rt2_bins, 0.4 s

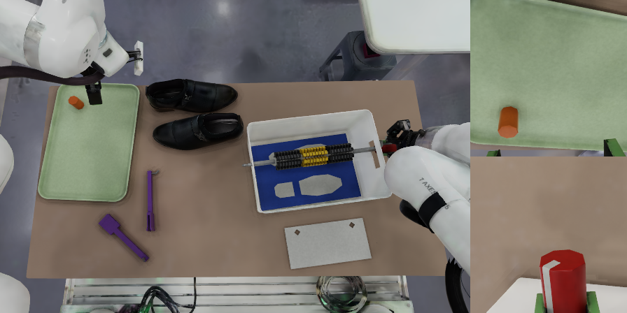R 502 -411 103, 26 7 -96, -96 -10 -27, 29. L 651 360 170, -11 33 -94, -97 -24 3, 70. Camera 305 3 847, 23 -1 -97, -2 -100 0

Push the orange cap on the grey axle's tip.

0 128 128 128 128 128 128 255 140 160 115 134 128 130 38
